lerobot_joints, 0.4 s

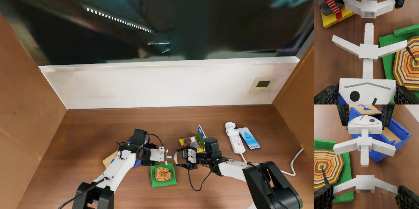R joints 15 95 35 20 -55 -57, 300 -24 105, 21 91 -37, 94 -7 34, 61. L joints -15 85 54 -34 27 79, 302 91 121, 25 -54 -80, -94 7 -34, 51. Camera -49 68 882, 69 2 -72, 0 -100 -3
{"right_j1.pos": 14.7, "right_j2.pos": 95.3, "right_j3.pos": 35.1, "right_j4.pos": 20.0, "right_j5.pos": -54.8, "right_j6.pos": -56.6, "right_grip.pos": 69, "left_j1.pos": -15.5, "left_j2.pos": 85.0, "left_j3.pos": 53.7, "left_j4.pos": -33.6, "left_j5.pos": 27.3, "left_j6.pos": 79.2, "left_grip.pos": 59}

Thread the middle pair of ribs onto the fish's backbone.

{"right_j1.pos": 15.8, "right_j2.pos": 95.4, "right_j3.pos": 35.2, "right_j4.pos": 21.0, "right_j5.pos": -54.3, "right_j6.pos": -55.4, "right_grip.pos": 57, "left_j1.pos": -15.5, "left_j2.pos": 85.0, "left_j3.pos": 53.7, "left_j4.pos": -33.6, "left_j5.pos": 27.3, "left_j6.pos": 79.2, "left_grip.pos": 46}
